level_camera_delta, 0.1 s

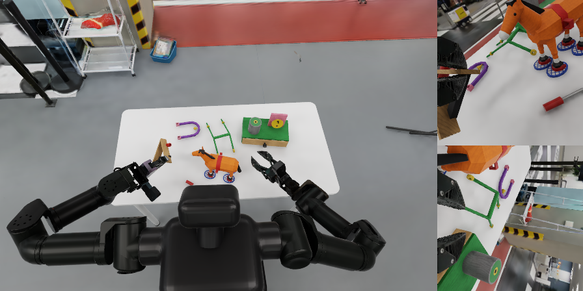R 187 1129 553, -54 30 79, 78 -17 60, 35. L -245 1104 517, 44 62 65, -66 72 -23, 7. Camera 1280, 0 88 47, 100 0 0

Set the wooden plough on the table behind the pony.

R491491493502489498501 L522493480502502490493
